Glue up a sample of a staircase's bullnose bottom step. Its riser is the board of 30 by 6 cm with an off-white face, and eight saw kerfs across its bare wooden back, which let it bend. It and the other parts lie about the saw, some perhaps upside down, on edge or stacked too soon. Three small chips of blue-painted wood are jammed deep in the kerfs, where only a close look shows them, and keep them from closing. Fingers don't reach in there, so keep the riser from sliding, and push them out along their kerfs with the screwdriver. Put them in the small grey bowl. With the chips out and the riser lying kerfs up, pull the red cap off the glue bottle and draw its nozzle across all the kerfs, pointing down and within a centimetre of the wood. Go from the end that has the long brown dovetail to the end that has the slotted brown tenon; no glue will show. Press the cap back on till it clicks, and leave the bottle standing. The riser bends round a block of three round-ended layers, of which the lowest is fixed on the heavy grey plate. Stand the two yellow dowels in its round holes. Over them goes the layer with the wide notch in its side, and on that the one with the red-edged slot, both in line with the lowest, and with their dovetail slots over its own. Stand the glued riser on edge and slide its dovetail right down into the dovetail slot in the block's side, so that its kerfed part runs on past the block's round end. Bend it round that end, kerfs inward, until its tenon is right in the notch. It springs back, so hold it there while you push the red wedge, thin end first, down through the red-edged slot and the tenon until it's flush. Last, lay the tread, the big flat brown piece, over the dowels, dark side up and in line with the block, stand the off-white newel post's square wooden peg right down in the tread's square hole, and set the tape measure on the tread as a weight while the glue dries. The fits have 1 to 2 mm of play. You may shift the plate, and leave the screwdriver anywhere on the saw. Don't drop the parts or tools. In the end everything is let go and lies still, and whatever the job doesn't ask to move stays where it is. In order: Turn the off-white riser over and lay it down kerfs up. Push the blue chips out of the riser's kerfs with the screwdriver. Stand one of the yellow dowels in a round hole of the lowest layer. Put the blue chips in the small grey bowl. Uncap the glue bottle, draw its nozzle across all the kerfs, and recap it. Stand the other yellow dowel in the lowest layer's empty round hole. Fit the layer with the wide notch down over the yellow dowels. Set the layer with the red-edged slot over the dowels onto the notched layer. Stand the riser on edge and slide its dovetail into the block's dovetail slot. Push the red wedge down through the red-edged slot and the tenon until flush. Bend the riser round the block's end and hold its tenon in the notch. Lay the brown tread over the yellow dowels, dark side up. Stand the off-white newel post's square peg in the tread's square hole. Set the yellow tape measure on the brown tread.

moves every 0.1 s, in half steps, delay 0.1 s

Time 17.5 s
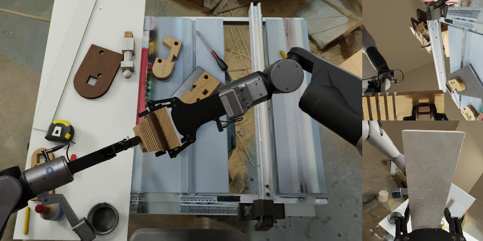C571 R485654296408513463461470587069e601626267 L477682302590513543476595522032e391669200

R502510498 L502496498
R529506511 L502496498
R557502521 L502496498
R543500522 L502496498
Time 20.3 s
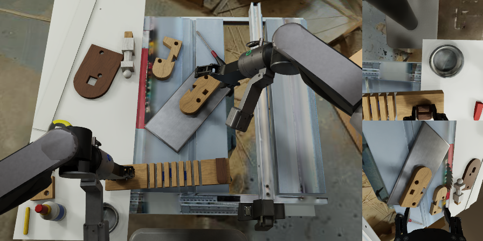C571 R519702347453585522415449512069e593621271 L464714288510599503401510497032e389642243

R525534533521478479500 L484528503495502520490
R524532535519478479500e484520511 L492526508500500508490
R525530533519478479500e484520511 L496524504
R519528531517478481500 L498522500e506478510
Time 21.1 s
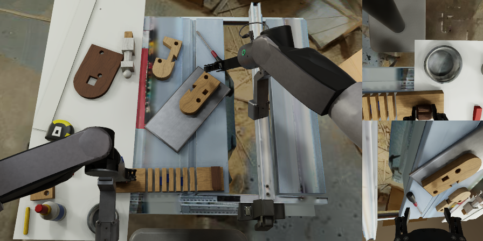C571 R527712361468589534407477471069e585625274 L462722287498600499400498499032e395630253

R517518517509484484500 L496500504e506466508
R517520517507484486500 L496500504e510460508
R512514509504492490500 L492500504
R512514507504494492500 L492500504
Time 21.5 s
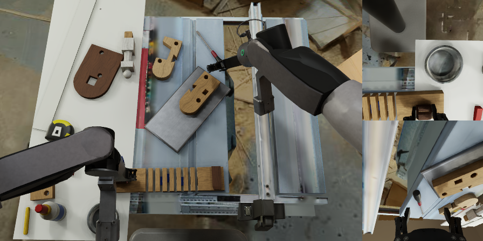C571 R529714364472589536409487461069e582625276 L462722287498600499400498499032e396626254

R512512509504492490500 L494500502
R513514511504492490500 L494500502e508472504
R510512510504492490500 L496500502e510468506
R512514509504492490500 L494500502
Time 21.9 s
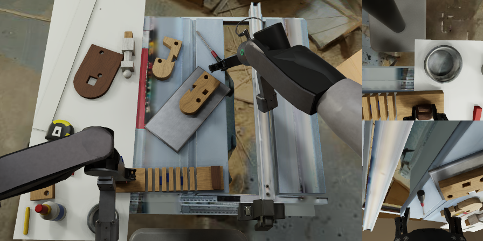C571 R531715366475590536410493456069e580626276 L462722288498600500400498498032e397624255

R512512509506492492500 L496500502
R508510506504496494500
R506508500 Le504488502
R504506500 Le504488502
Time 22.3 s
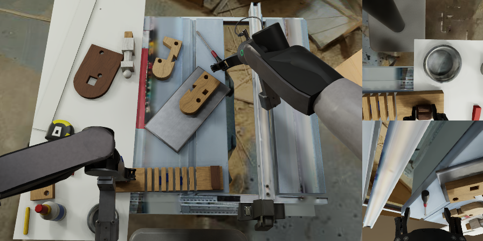C571 R532716367477590538412498452069e578626277 L462722288498600500400498498032e398622255

R506506500
R504506500
R504506500
R504506500
R506506500
R506506500
R504504500
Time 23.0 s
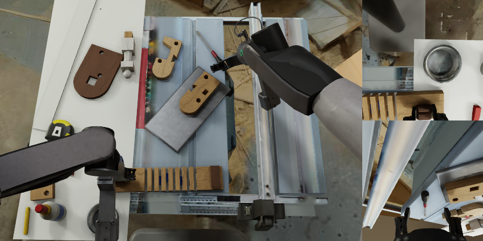C571 R532716367477590538412498452069e578626277 L462722288498600500400498498032e398621256

R504504500
R504504500
R504504500
R504504500
R502504500
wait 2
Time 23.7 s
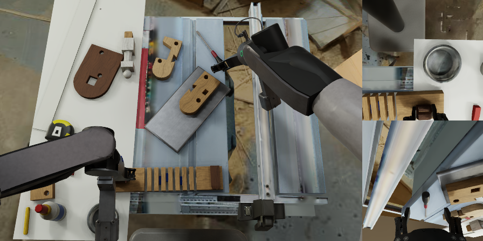C571 R532717367478590538412499452069e578626277 L462722288497600500400497498032e398621256

hold
hold
R498518506500496500470
R497532512500496500470
R494538510500496500480
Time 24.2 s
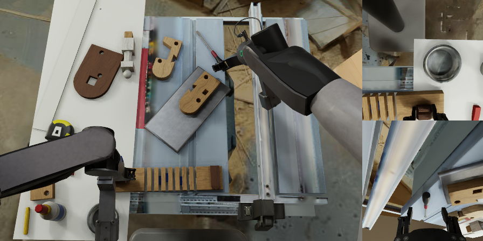C571 R532719368477590538413499451051e577628277 L462722288497600500400497498032e398621256

R494528506
R496522506
R496518506
R496516504e494524500
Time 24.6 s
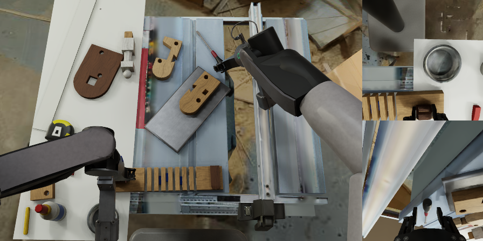C571 R531724370477590538414499450039e573632278 L462722288497600500400497498032e398621256

R496514504e496524500
R492514504
R494512504
R494512502
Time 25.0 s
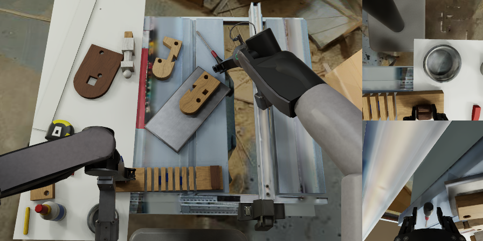C571 R531727371477590538414499450039e572636278 L462722288497600500400497498032e398621256

R496506502
hold
hold
hold
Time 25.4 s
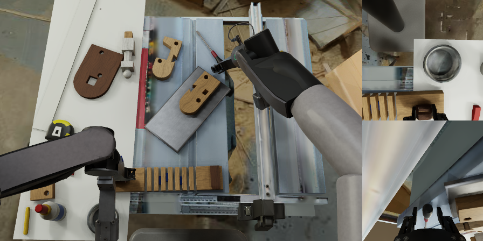C571 R530728372477590538414499450039e570637278 L462722288497600500400497498032e398621256

hold
R500500500500500502460
R500500500500500502460
R502500500500500500474
R500500498500500500481
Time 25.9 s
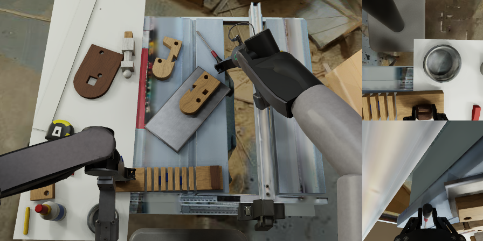C571 R530728372476590538414498449019e570637278 L462722288497600500400497498032e398621256

R500500498500500500481
R500500500500500500481
R500470498
R500438496498500502490
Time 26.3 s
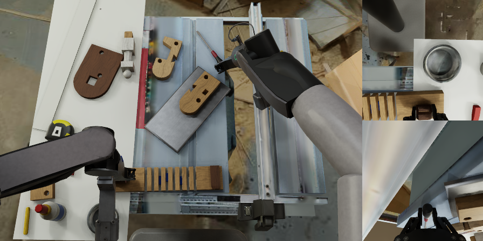C571 R530728371477590537414499449019e572636278 L462722288497600500400497498032e398621256

R485408487497508516490
R475400475495514526490
R472400463493516532490
R472400461494518534490
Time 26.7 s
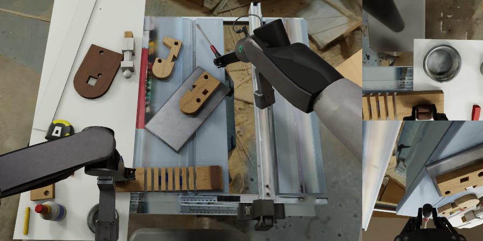C571 R527712367468588536411486456019e581628276 L462722288497600500400497498032e398621256

R474398459491518532490
R474398459491520530490
R476404461489520531490e559488469
R478412461489520531490e555494470
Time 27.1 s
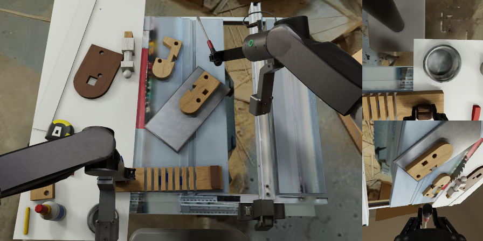C571 R522693358454582535412463472019e594622270 L462722288497600500400497498032e398621256

R480436461487522529490
R480454459487522527490
R482476459485522525490
R484488457483522525490
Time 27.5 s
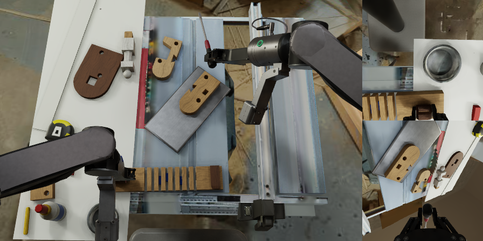C571 R517682350444575536418443491019e603622265 L462722288497600500400497498032e398621256

R486496455481522525490
R486498453479522523490
R488498452477522521490
R486498453477522521490e529526477
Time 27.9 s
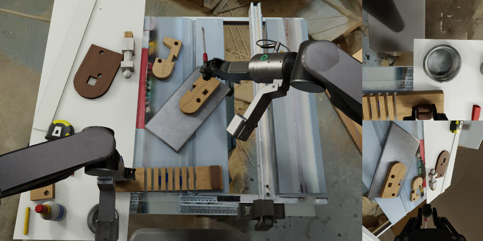C571 R514681341438570535430430514019e609624260 L462722288497600500400497498032e398621256

R488498450477522519490e527528477
R486498447475520519490
R486498447473518519490
R488498447471518519490
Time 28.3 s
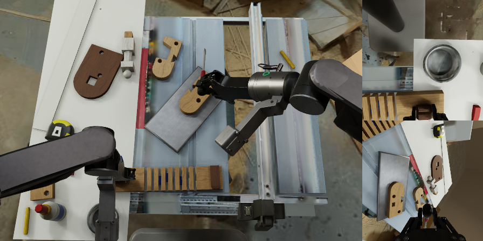C571 R511681331434567533444426538019e614628256 L462722288497600500400497498032e398621256

R489498444471516517490
R487498443471514515490
R487498441469514515490
R487498439469512515490
